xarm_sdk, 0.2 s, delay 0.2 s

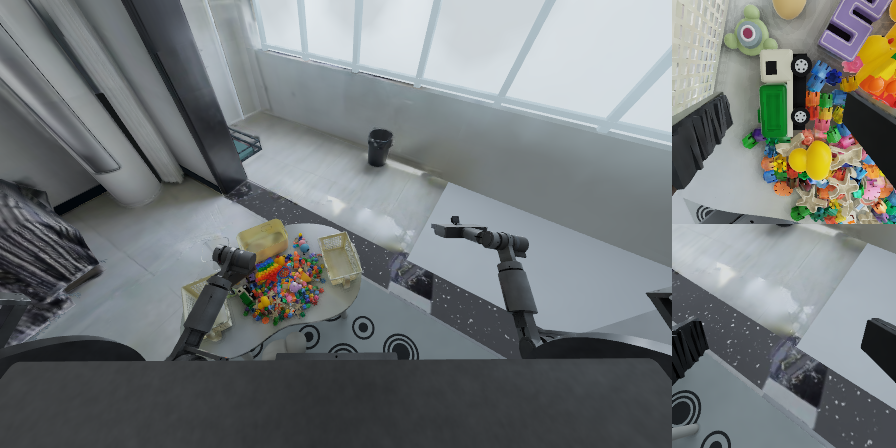R 714 -493 223, 74 3 -67, 1 -100 -3, 96. L 484 409 112, 9 13 -99, 72 -70 -3, 67. Base. Camera 62 -2 1030, 64 0 -77, 0 -100 0
right.set_servo_cartesian([714.0, -492.9, 223.3, -177.4, -47.8, -1.3])
right.set_gripper_position(850)
left.set_servo_cartesian([484.3, 408.8, 112.1, -178.4, -8.7, 45.6])
left.set_gripper_position(597)
base.move(0.0, 0.0, 0.0)

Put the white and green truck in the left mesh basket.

left.set_servo_cartesian([478.2, 403.7, 87.9, -178.1, -8.0, 46.3])
left.set_gripper_position(579)
base.move(-0.2, 0.0, 0.0)
